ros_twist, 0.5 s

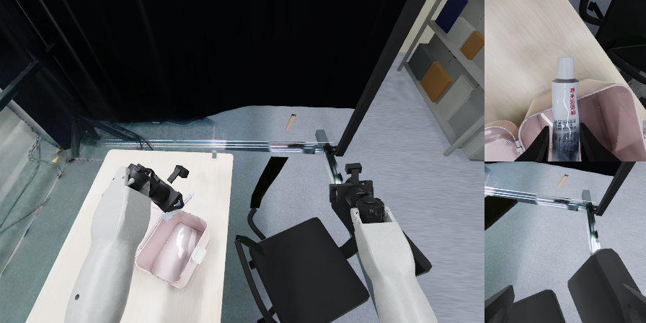R 597 -300 178, 78 -9 -62, 0 -99 14, 89. L 522 275 194, 13 -32 -94, -66 -74 16, 26. Base. Camera 159 59 910, 60 0 -80, 0 -100 -1

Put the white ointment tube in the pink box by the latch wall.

right_twist: {linear: {x: 0.000, y: 0.000, z: 0.000}, angular: {x: 0.00, y: 0.00, z: 0.00}}
right_gripper: {position: 0.089}
left_twist: {linear: {x: -0.111, y: -0.003, z: -0.025}, angular: {x: -0.08, y: 0.07, z: 0.40}}
left_gripper: {position: 0.021}
cmd_vel: {linear: {x: 0.000, y: 0.000}, angular: {z: 0.000}}
